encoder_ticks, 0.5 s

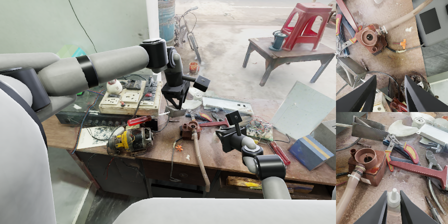R joints 35 14 2 -142 -13 40 -34, 484 -146 107, 79 37 -49, 43 -90 0, 16. L joints -58 34 -57 -101 -9 28 -79, 509 20 237, -8 -22 -97, -92 39 -2, 35. Torso joints 707. Base. Camera 64 61 639, 71 0 -71, 1 -100 1
2447,2205,2068,436,1904,2500,1667,16,1388,2432,1394,897,1945,2371,1144,35,707,0,0,2048

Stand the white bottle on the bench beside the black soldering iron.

2461,2216,2083,460,1916,2456,1652,11,1368,2391,1363,930,1925,2373,1134,36,707,0,0,2048
